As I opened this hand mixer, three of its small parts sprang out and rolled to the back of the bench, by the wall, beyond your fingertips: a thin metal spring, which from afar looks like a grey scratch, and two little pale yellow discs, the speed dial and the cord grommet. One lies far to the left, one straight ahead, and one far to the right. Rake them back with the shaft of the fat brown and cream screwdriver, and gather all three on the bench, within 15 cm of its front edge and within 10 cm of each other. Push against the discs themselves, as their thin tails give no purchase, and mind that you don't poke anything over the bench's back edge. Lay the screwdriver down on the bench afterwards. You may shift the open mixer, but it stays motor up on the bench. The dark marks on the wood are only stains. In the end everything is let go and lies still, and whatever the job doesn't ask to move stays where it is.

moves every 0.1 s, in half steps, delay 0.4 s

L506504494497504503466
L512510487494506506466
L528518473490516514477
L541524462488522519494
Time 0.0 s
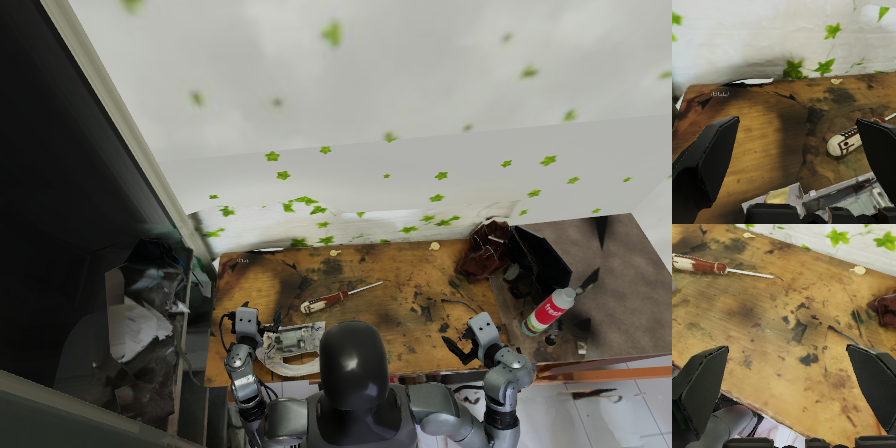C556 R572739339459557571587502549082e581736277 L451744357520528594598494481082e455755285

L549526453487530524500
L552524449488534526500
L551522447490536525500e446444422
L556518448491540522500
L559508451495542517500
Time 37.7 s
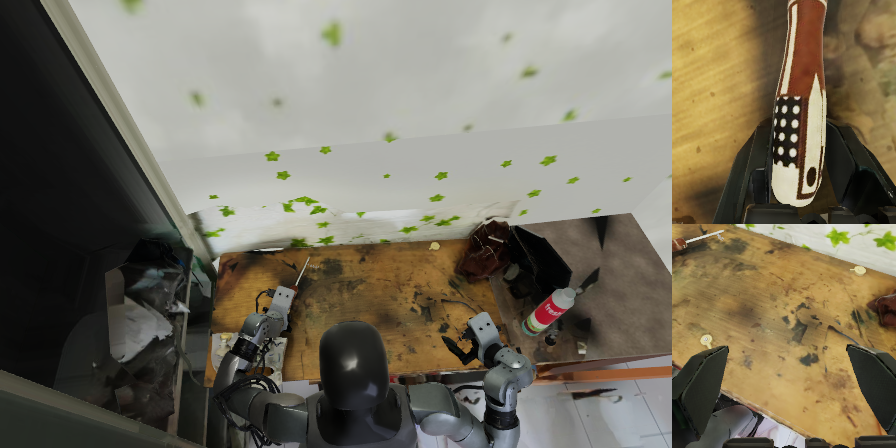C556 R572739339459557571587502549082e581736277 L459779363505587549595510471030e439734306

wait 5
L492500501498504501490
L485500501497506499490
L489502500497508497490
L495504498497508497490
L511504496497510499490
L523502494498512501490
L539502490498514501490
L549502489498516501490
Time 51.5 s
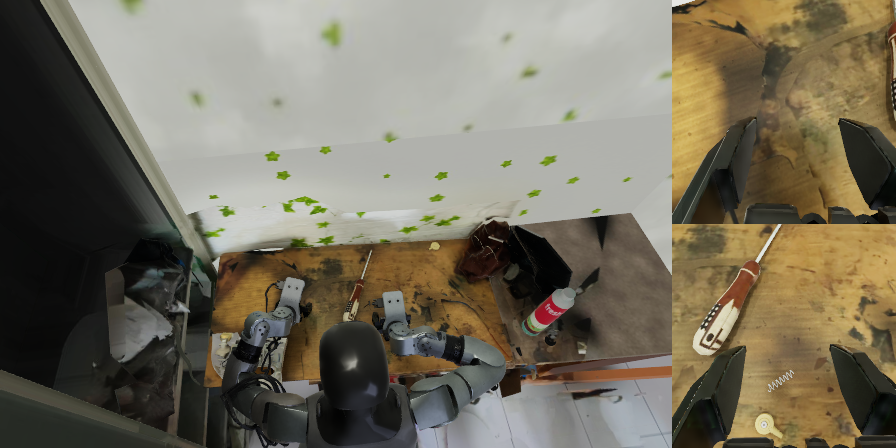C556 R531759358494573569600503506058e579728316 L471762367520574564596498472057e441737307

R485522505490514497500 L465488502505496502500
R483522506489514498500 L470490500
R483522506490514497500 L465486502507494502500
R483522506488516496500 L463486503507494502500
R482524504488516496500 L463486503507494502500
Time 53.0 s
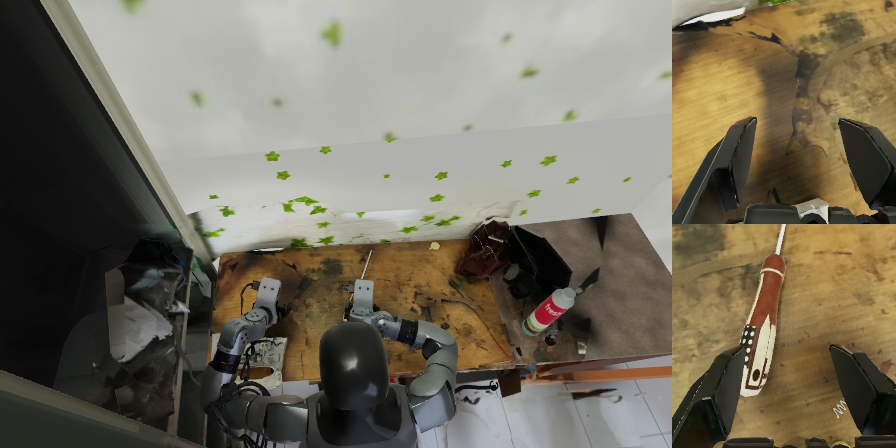C556 R516769366509581558599501484058e557734328 L459755365522570568596497472057e434731299

R496506501493508498500 L474490503504496505500
R496506499493508498500e482510496 L474492503503494503500
R495506498495508498500e483512495 L472494504504494505500
R498504501496508499500 L474494503503494503500
R503504501495508498500 L474494503504494505500
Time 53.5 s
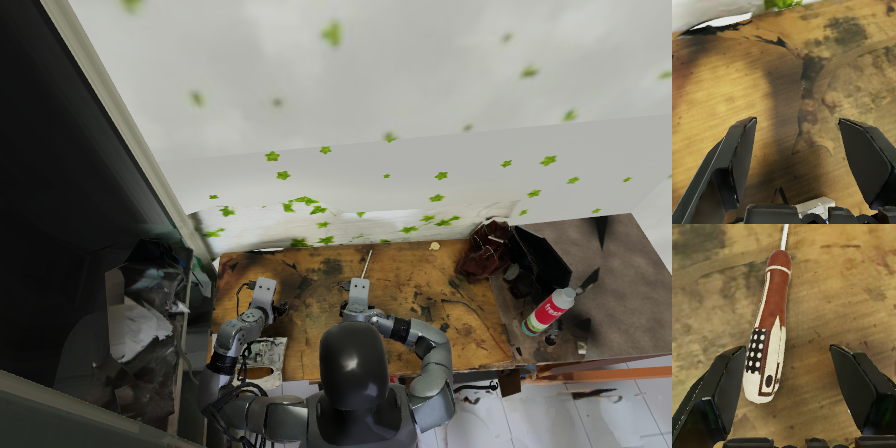C556 R513770368511582556598500480058e553735329 L457754365523569569596497472057e433730297

R500502500496506499500 L474494503503494503500
R496502499496506499500e483510495 L474494503501494504500
R496502499496506499500e483512493 L474494503502494506500
R497502499496506499500 L474494503502494506500
R503502501495508498500 L475494503504494505500
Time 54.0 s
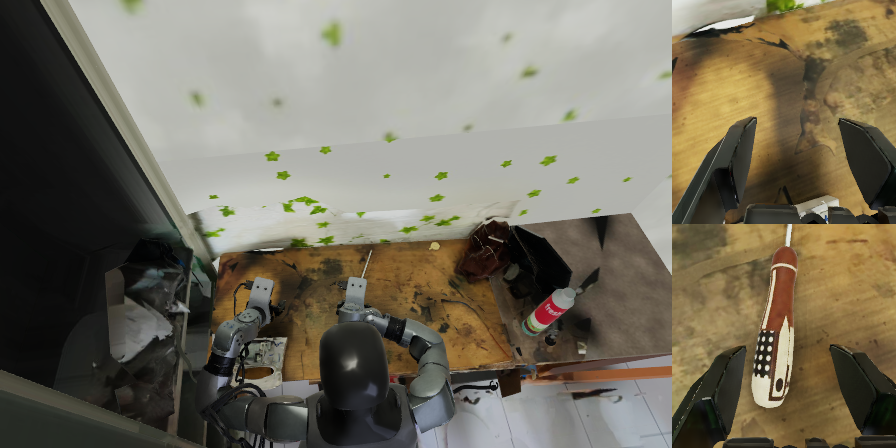C556 R512771368513583555598500478058e551735329 L456753365523568570596497471057e432729297

R501504497493508498500 L475494501504494505500
R499504498493506498500 L473494501504494505500
R497502499496506499500e485510493 L475490503504494505500
R499500496496504499500e487510492 L478492504504494505500
R503498497 L480496503501494504500
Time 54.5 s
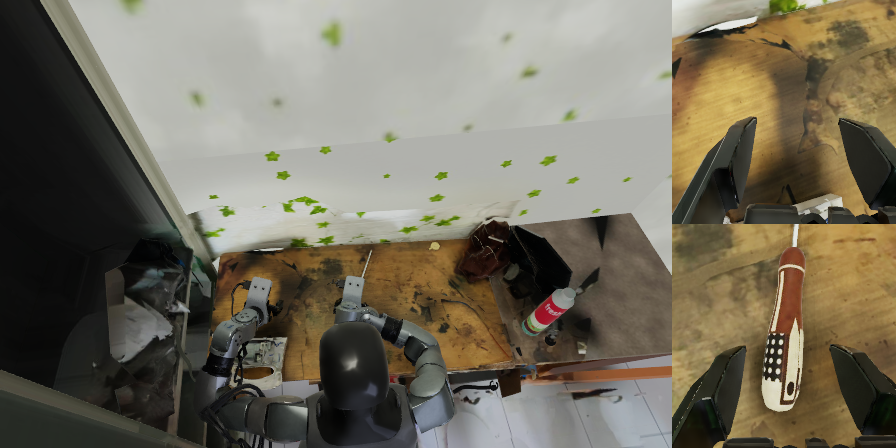C556 R510772369513583554597500476058e548737328 L454753365523568570596497472057e432728296

R508498497 L482498502501494504500
R507500495 L482498502501494504500
R507500495 L484498502501496504500
R502500495 L486498503
R501500496 L488498502
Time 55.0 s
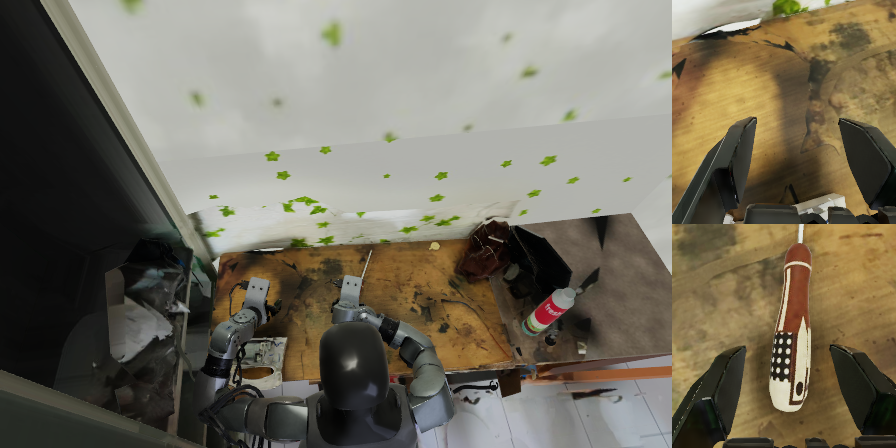C556 R509772369513583554597501476058e546738328 L453752365523567570596497472057e431728295

L494498502
hold
hold
hold
hold
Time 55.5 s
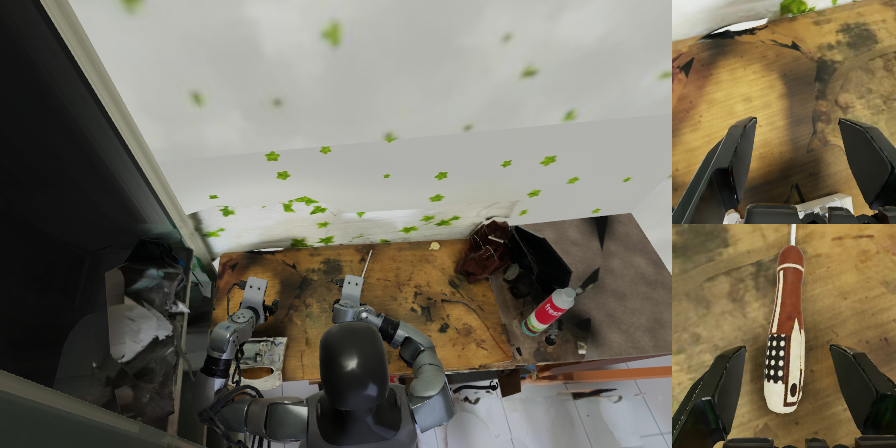C556 R510772369515584553597499474058e546738328 L451752365520567571596499474057e431728295

R498506501
R497512499
R497518499500502500500
R497522497
R500518500e488516485
R500516500e490518484
R503512503
